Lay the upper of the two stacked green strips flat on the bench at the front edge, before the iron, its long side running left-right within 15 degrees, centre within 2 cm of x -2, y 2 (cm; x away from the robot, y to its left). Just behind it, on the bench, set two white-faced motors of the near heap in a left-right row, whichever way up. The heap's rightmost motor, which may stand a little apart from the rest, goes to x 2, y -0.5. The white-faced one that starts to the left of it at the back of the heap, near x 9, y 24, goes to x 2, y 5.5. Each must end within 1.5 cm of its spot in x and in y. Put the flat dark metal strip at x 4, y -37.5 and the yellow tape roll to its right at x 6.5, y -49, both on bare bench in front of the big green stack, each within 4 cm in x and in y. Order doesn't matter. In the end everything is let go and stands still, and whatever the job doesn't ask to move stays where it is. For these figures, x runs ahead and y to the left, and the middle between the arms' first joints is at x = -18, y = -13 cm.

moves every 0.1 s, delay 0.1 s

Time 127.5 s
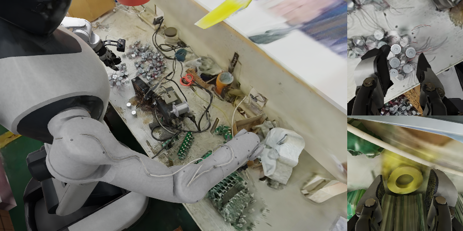C560 R565749324506600504567500426056e502656281 L421717450543590503508500400032e322634426

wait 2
R500500501501500499473
R500500501501500499473
R499500499500500500483
R499502498499500501492
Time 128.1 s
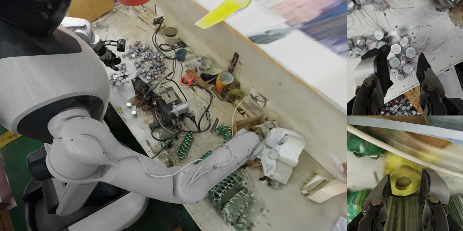C560 R566748325507600506567500426036e502656281 L421717450543590503508500400032e322634426

R498502498
R497502499
R497502499
R497503499
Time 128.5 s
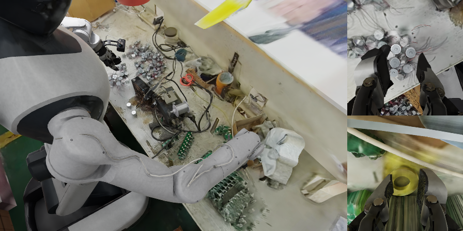C560 R566748325506600505567500426032e502656281 L421717450543590503508500400032e322634426

R498493498
R498484498
R500468498
R502457499
R503453500
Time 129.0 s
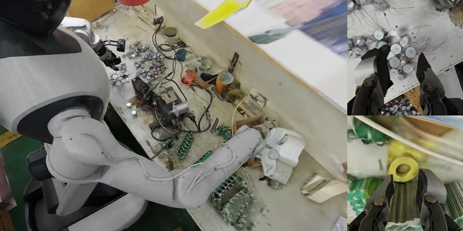C560 R565740325505600504567500426030e503654277 L421717450543590503508500400032e322634426

R503455499
R503473499
R503490499
hold
